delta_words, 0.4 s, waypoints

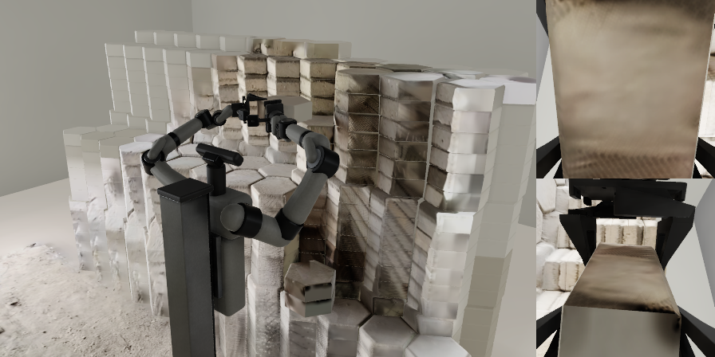R 5 420 1903, -26 1 96, -7 -100 -1, 75. L -13 419 1979, 100 -4 8, 3 100 2, 74. Base. Camera 1740, 0 34 94, 100 0 0

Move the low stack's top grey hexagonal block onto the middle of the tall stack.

R tipaway 0 close 42 L right 0 tipaway 0 close 42 B520500500
